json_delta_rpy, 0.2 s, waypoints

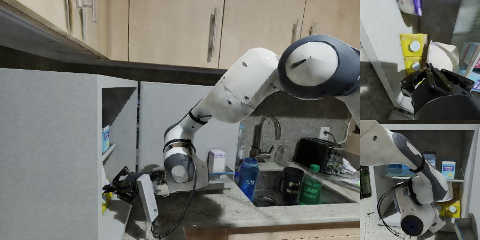R 738 170 132, 78 57 -26, 20 16 97, 6. Camera 164 495 489, 63 -76 -17, -76 -65 6

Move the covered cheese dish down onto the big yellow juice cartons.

{"arm": {"position": {"x": 10.3, "y": 7.1, "z": -15.2}, "rotation": {"roll": 0.2, "pitch": 0.7, "yaw": -1.1}, "grip": 0.00}}
